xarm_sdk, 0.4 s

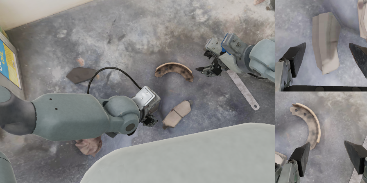R 420 -249 105, 34 35 -88, 72 -69 0, 57. L 313 -46 27, 17 -29 -94, -85 -53 1, 68. Camera 86 32 1212, 24 -5 -97, -20 -98 0
right.set_servo_cartesian([420.2, -249.4, 105.5, 179.9, -29.0, 46.2])
right.set_gripper_position(480)
left.set_servo_cartesian([313.3, -46.4, 27.3, 179.6, -19.6, -57.8])
left.set_gripper_position(567)

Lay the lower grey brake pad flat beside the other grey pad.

right.set_servo_cartesian([420.2, -249.5, 105.4, 180.0, -28.9, 46.2])
right.set_gripper_position(484)
left.set_servo_cartesian([313.7, -38.4, 94.0, 179.6, -19.8, -57.9])
left.set_gripper_position(568)
